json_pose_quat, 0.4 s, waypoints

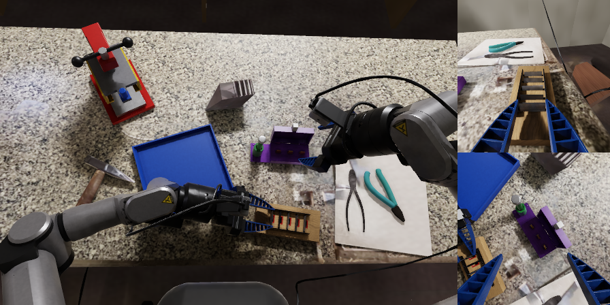R 432 -259 158, 24 36 -90, 83 -56 1, 97. L 277 -160 42, -15 -95 -26, -99 15 0, 39. Camera 156 -12 848, 34 -6 -94, -1 -100 6
{"right": {"position": [0.432, -0.259, 0.158], "rotation": [0.102, -0.860, -0.460, -0.196], "gripper": 0.097}, "left": {"position": [0.277, -0.160, 0.042], "rotation": [0.461, 0.519, -0.602, 0.395], "gripper": 0.039}}

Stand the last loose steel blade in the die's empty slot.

{"right": {"position": [0.432, -0.260, 0.158], "gripper": 0.042}, "left": {"position": [0.278, -0.160, 0.042], "rotation": [0.464, 0.521, -0.600, 0.392], "gripper": 0.054}}
